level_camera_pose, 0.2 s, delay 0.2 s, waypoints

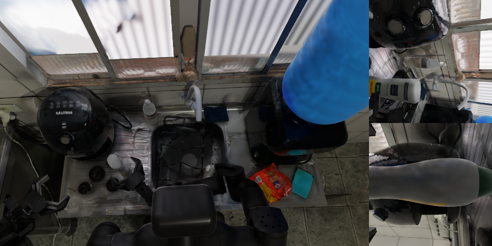R -282 1071 225, -74 -2 67, -67 0 -74, 107. L -454 948 131, 61 26 74, 77 0 -64, 107. Camera 1211, 0 93 36, 100 0 0
R429768306426498567433500426107 L387737283561526574577500436107

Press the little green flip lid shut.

R432764303426499568432500426107 L387737283561527575577500437107
